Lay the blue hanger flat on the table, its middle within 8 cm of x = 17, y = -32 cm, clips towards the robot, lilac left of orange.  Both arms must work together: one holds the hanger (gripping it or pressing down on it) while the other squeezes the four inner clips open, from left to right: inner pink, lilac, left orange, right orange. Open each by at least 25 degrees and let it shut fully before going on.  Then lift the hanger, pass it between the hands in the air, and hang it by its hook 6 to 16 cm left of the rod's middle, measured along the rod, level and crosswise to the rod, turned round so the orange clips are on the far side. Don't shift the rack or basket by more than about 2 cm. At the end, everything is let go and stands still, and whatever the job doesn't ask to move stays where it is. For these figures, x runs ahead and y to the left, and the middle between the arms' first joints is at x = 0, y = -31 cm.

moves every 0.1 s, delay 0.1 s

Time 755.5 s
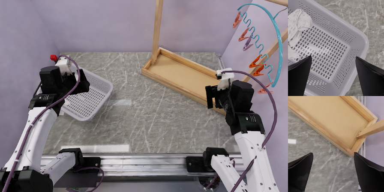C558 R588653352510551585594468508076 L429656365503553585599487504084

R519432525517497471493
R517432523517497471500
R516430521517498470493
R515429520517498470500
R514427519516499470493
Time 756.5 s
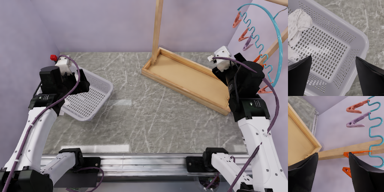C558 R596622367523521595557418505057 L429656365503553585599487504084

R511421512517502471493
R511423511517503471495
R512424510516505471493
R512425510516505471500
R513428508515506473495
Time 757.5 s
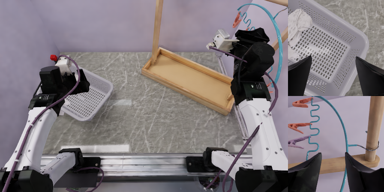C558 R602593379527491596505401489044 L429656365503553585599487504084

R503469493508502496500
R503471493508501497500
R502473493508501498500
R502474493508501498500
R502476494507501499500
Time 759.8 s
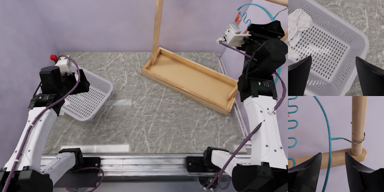C558 R610585377532483593499402482044 L429656365503553585599487504084

R507499506502497499500
R504500505502497499500
R504501506502497499500
R505501505502497499500
R506501505
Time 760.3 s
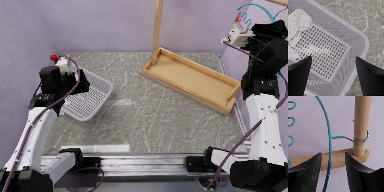C558 R614585378531482593498402481044 L429656365503553585599487504084

R504502505
R501502505
R499502504
R499501503
R499501503
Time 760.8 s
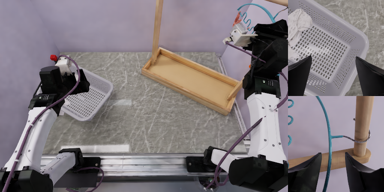C558 R616585379530481593497402481044 L429656365503553585599487504084

R499501503
R499502503
R500502502
hold
hold
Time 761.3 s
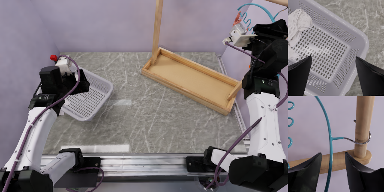C558 R615586380529480594497402480044 L429656365503553585599487504084

hold
hold
hold
R500500500500501500460
R500500500500501500460
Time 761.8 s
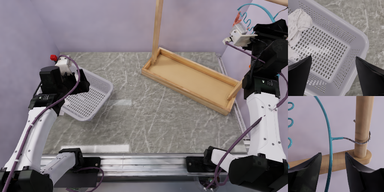C558 R615586380529480594498402480032 L429656365503553585599487504084

R500500500500501500469
R499499500500500500494
R499499499500500500495
R499499499500500500495
R499496498
R499492496
R500488493
R500484489
R499482488
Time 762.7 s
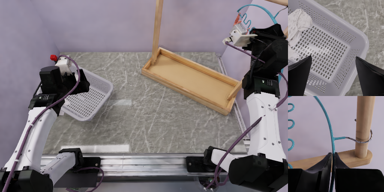C558 R615586380529481594498402481006 L429656365503553585599487504084

R499481487
R499481488
R499481488
R500481489503500499495
R500481489503500499495
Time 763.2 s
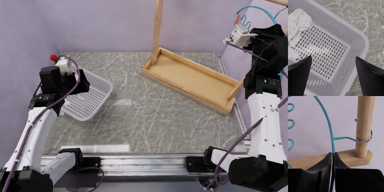C558 R615586379529484594499401483006 L429656365503553585599487504084

R500481489504500499495
R500481489504500499495
R499481490504500499495
R498482491504500498495
R497485493504500498495
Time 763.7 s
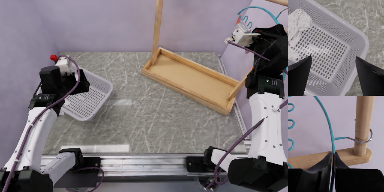C558 R616585378530484594499401484006 L429656365503553585599487504084

R498491495503500499495
R499496499
R500499502
R500500502
R500500502
R500500502
R500500502
R500500502
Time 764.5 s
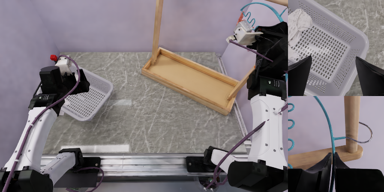C558 R616581376530481594498402481006 L429656365503553585599487504084

R500501503
R500501503
R500502503
R500502502
hold
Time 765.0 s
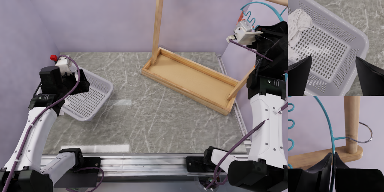C558 R616581376530481594498402481006 L429656365503553585599487504084

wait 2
R500498498
R500496497
R499492493500502500495
R498489490
R498491485499503500495
R499495481498505500495
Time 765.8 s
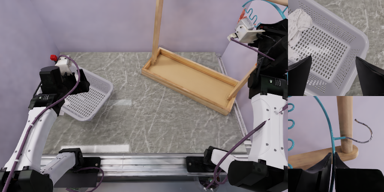C558 R616578375529479593497402479006 L429656365503553585599487504084

R499500475497507500495
R497501470498508500495
R495504461498509500495
R493508456497509501495
R489523461494506504495
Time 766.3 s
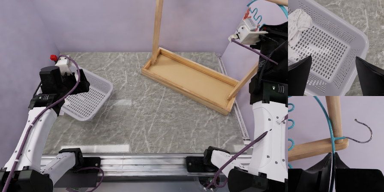C558 R613575367534477591497403477006 L429656365503553585599487504084

R485534467492503506495
R482548485489497509495
R481561502485493512495
R485563513484492512495
R482565516484491513495
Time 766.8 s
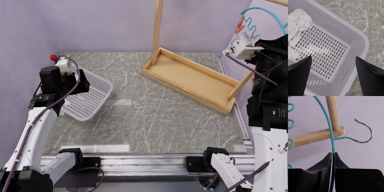C558 R605578354531479593503403477006 L429656365503553585599487504084

R478566517484489513495
R476563516485488513495
R474562513485487513495
R473559509486486514495
R472556508487487513495
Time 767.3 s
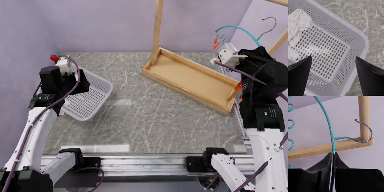C558 R597594359521495598517402491006 L429656365503553585599487504084

R470558507486486514495
R468560508485486514495
R470558506485486513495
R468559504485486513495
R467559502485486513495
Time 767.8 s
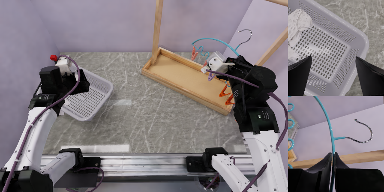C558 R587607361504506600531405504006 L429656365503553585599487504084

R468556501485487513495
R467557500484487513495
R466557498484487513495
R468555497484488512495
R466557495483487513495
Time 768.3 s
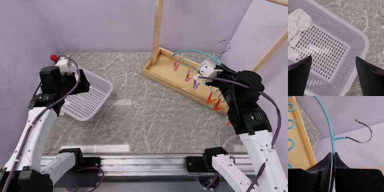C558 R575619362486516598541411520006 L429656365503553585599487504084

R466555493483487513495
R468553493484488512495
R465554490483487512495
R464553489483487513495
R467549488484488512495
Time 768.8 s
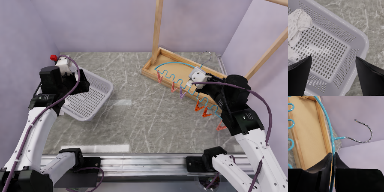C558 R563632361469526592548421538006 L429656365503553585599487504084

R466549487483488512495
R465547485483488513495
R467543486484489512495
R465546484483488512495
R465546483482488512495
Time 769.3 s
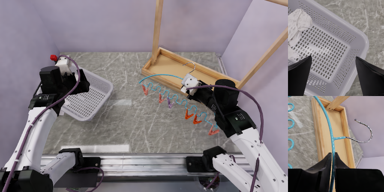C558 R552643357453533582550434556006 L429656365503553585599487504084

R468544483483489511495
R467544480482488511495
R466544477482487511495
R469540478483488510495
R468541474481487510495
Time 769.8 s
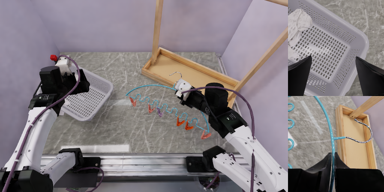C558 R540654352438537569548449571006 L429656365503553585599487504084

R468541472480487511495
R471538473482489510495
R471540469480488510495 L503500496
R470539467480487509495 L506499492499500500500
R475534470482488508495 L507500490
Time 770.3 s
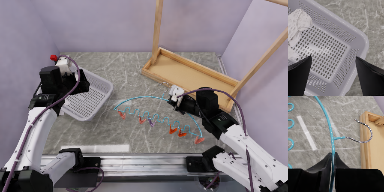C558 R528663344424539552542468585006 L429657364504554584599487504084

R474536466480487508495 L513498478497501501494
R475536463479487509495 L518497468496500502494
R479532466481488507495 L516498469496500502495
R481533464481488506495 L516499465495499502494
R483530465481489506495 L514501464494497502494
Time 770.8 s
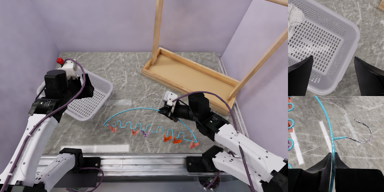C558 R520670336415539536533484593006 L437655357507555583599489499078

R485529467483489505495 L513503466494497502495
R488534468483490504495 L516501463494497502494
R491535471485491503495 L513499462494496503494
R494534473486493502495 L510498466494495503500
R496536477488494501495 L512496465495495503495
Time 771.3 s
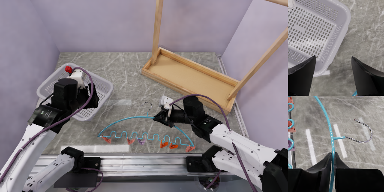C558 R514676329410537523524497597006 L446657344509561579600492495068

R498538480490495501495 L511494466497493503500
R500536483492496500495 L507493470498492502500
R502537488492496500495 L509496470498492502500
R502533494494497500495 L508498471498491502500
R503529496495497500495 L506498476499490502500
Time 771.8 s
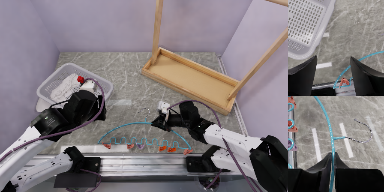C558 R512686327409537518520503598006 L456658331510567574599495491064

R505528501495498500495 L510502475499492503495
R506524507496498500495 L509505477499490503495
R506521507496498500495 L507503481500490502500
R505521508497497499495 L511505481500491502500
R503518512498497499495 L512506482501491501500
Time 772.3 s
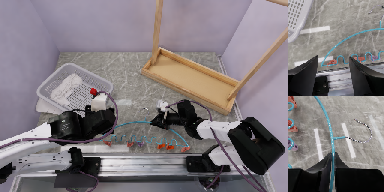C558 R512693332408536517520507598006 L465663319508572569599498489059

R503518513499497499494 L512504484502492501500
R504520515500498498494 L516506482502494501500
R505520514501497498494 L517506483502493501500
R505519511501497497494 L516503486502494500500
R505520510500497497494 L517508485502495501500
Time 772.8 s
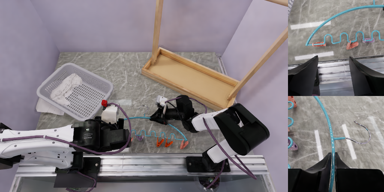C558 R511696340408534516520508598007 L473669309505575566600501492059

R507522510499498496494 L517511485502495500500
R508522505498498495494 L513508489502496500500
R508526501496498495494 L514515490502497500500
R508528498496499495494 L514521493502497499500
R509528495495499495494 L511518495502498499500
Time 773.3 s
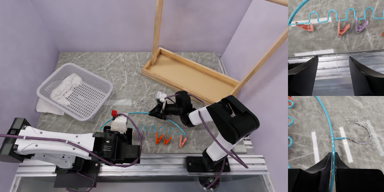C558 R510698347407532516519504598007 L480676303503576565600502493059

R509531493495499494494 L507527496502498501500
R509531490495499494494 L503529498502498501500
R508528490495499495494 L502529499
R507522490496499497494 L501528499
R506517491496500497494 L502522500
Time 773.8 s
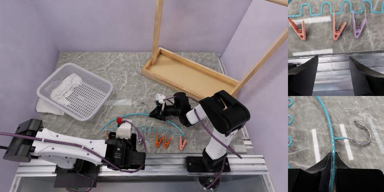C558 R511705347407535515518505598007 L484687301502576565600502495059

R506515491496500498494 L502519500
R507515490495500497494 L500516501
R507515489495500497494 L499514501
R508515488494500497494 L497511501
R508515488494500497494 L497510501503500502500
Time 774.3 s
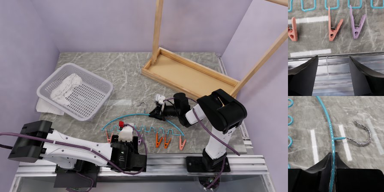C558 R511706348407534516518503598007 L486694300503576565600501495059

R508515488494500497494 L496510501503500502500
R508514488494500497494 L495510502503500503500
R508514487494500496494 L494509503503499503500
R508514487494500496494 L494505503503499503500
R508513488494500497494 L494503503503499503500
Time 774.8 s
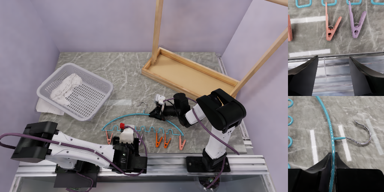C558 R511706348407534516518503598007 L487698300503576565600500495059

R507512489494500497494 L493501503503500503500
R504509492494500498494 L492501503503500503500
R503508493495500498494 L492500503503500504500
R503508493495500498495 L491500503503500504500
R503508493495500498495 L492499503503500504500
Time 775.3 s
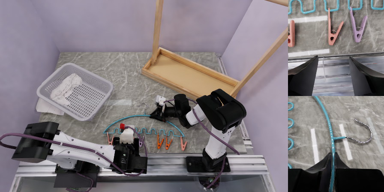C558 R512707347408535516518504598006 L487698300504576565600499495059

R503508493495500498495 L494499504503500503500
R503507494495500498495 L494499504502500503500
R503507494496500498495 L495499504502500502500
R502506495496500498495 L497499503
R502506495496500498495 L498499502
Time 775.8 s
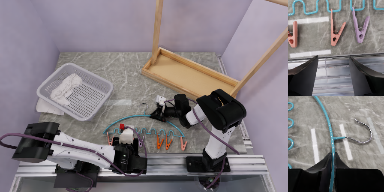C558 R512707347407535515518504598006 L486698300502575566600501495059

R502506495496500498495
R502506495497500498495
R502506495497500498495
R502506495497500498495
R502506495497500498495
R502506495497500498495
R502506495496500498495
R502506495496500498495
R502506495496500498495 L499506503
R502506495496500498495 L498512505500501500500
R502506495496500498495 L499517504
R502506495496500498495 L502518503
